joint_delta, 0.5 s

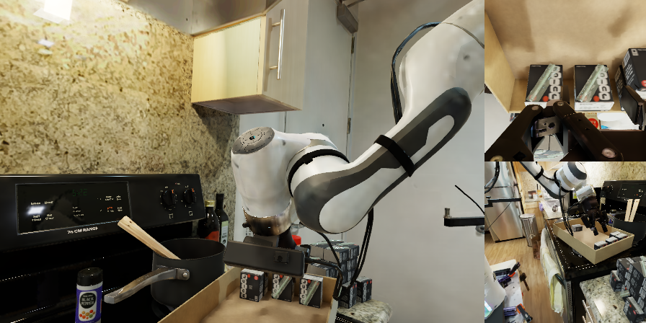R joints 17 4 -12 -125 -43 120 116, 540 -81 85, 4 -59 -80, 100 9 -2, 57. Camera 330 532 325, 46 -89 0, -89 -46 5

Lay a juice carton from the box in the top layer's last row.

R490504507511501502508499
